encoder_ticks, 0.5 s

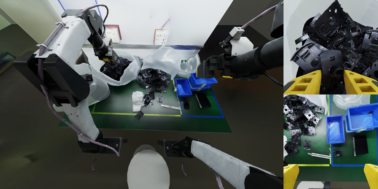R joints -13 77 98 -85 -7 -11, 272 -271 300, 46 2 -89, 1 -100 -2, 94. L joints 0 123 128 -74 1 0, 489 229 190, 35 0 -94, 0 -100 0, 31. Camera 43 -1 536, 48 3 -88, 4 -100 -1
1900,2920,3160,1086,1972,1923,94,2047,3452,3510,1201,2056,2051,31

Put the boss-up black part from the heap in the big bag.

1877,2920,3160,1085,1972,1922,94,2050,3428,3584,1134,2063,2088,32
